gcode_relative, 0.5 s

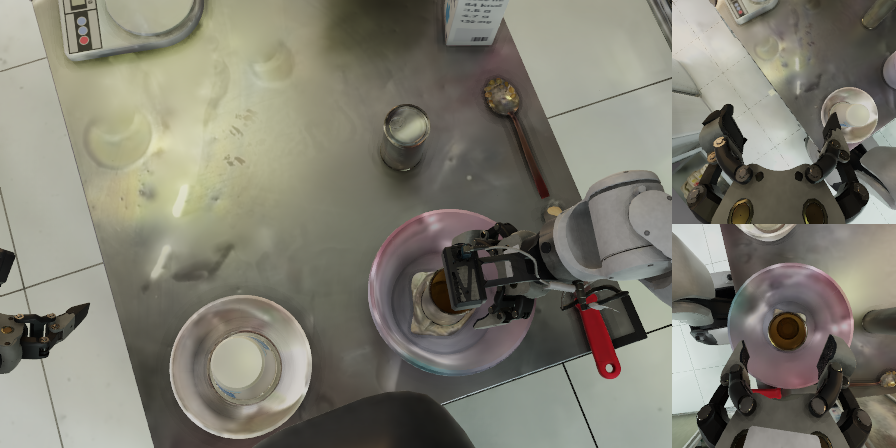R 300 -227 155, 8 57 -82, 98 -17 -2, 100. L 440 262 252, 58 -40 -71, -57 -82 -1, 112. Camera 176 -8 1159, 24 -8 -97, -32 -95 0

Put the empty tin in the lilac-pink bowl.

T1 G91 G1 X-1.4 Y-6.2 Z33.8 A0.0 B-0.2 C0.0 S99.5
T2 G91 G1 X0.0 Y0.0 Z0.0 A0.0 B0.0 C0.0 S112.5
